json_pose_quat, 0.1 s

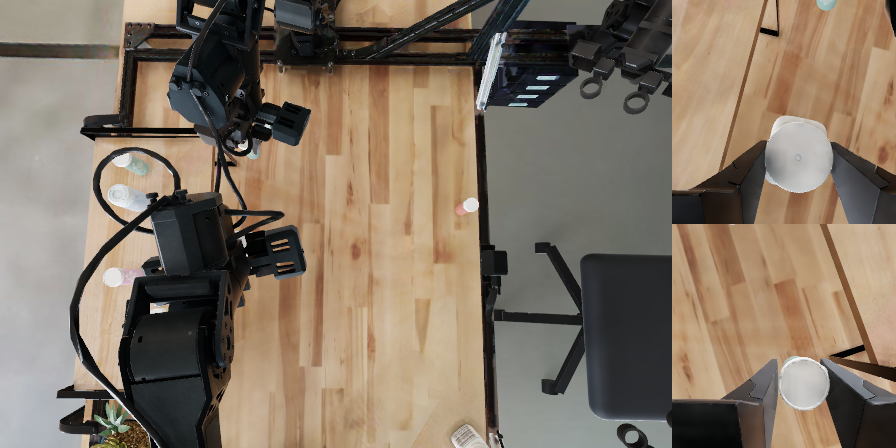R 74 -174 186, 12 39 -91, 95 -31 0, 27. L 72 -11 220, 9 -38 -92, -97 -23 0, 39. Camera -65 21 730, 0 -13 -99, -100 -1 0
{"right": {"position": [0.074, -0.174, 0.186], "rotation": [0.122, -0.791, -0.576, -0.167], "gripper": 0.027}, "left": {"position": [0.072, -0.011, 0.220], "rotation": [0.124, 0.767, -0.609, 0.158], "gripper": 0.039}}

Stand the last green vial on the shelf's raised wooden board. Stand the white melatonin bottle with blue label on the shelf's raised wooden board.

{"right": {"position": [0.134, -0.154, 0.219], "rotation": [0.110, -0.829, -0.519, -0.176], "gripper": 0.000}, "left": {"position": [0.130, 0.015, 0.252], "rotation": [0.115, 0.798, -0.568, 0.165], "gripper": 0.000}}
